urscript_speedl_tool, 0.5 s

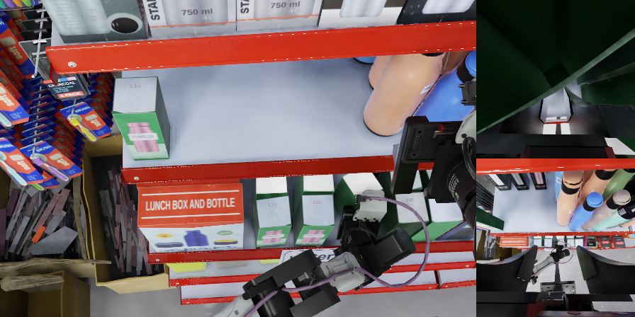R 246 579 249, -4 51 86, 100 1 4, 87. L 269 1157 327, 2 47 88, 100 3 -4, 32. Camera 884, 0 93 38, 100 0 0

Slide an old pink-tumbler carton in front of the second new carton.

speedl(in_tool([0.000, 0.000, 0.000, 0.00, 0.00, 0.00]), a=5) # right
rq_move(0) # right
speedl(in_tool([0.000, 0.000, 0.000, 0.00, 0.00, 0.00]), a=5) # left
rq_move(162) # left
